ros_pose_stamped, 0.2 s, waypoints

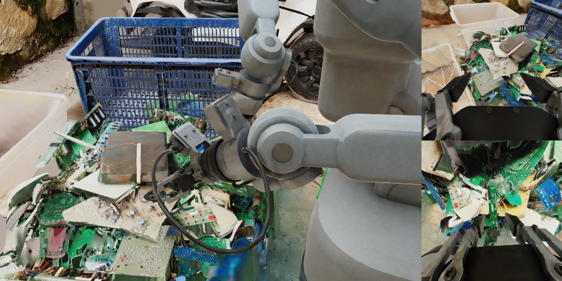R 282 16 200, 24 9 -97, 36 -93 0, 47. L 287 326 354, 75 -24 -61, -28 -96 4, 101. Camera -33 914 859, 31 -79 -53, -93 -37 0
right_pose: {position: {x: 0.2815, y: 0.0158, z: 0.1998}, orientation: {x: -0.975, y: -0.180, z: -0.128, w: 0.024}}
right_gripper: {position: 0.0466}
left_pose: {position: {x: 0.2874, y: 0.3261, z: 0.3543}, orientation: {x: 0.890, y: -0.118, z: 0.433, w: 0.078}}
left_gripper: {position: 0.1014}

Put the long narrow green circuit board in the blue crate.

right_pose: {position: {x: 0.2798, y: 0.0196, z: 0.1968}, orientation: {x: -0.975, y: -0.179, z: -0.128, w: 0.025}}
right_gripper: {position: 0.0462}
